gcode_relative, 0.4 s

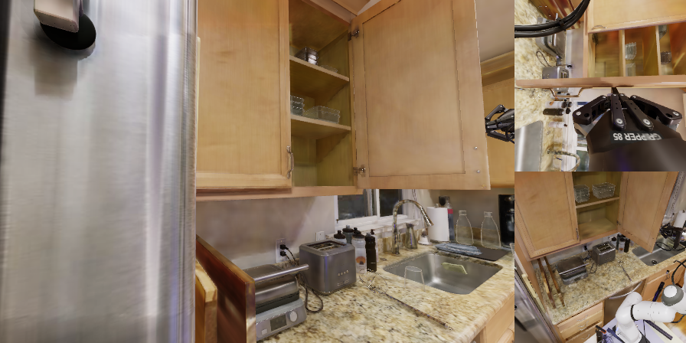R 223 -468 703, 93 33 -13, 15 -3 99, 0. Camera 120 578 514, 79 -61 7, -62 -79 -1

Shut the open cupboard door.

G91 G1 X4.7 Y47.8 Z-0.4 A-0.1 B0.7 C0.0 S0.1
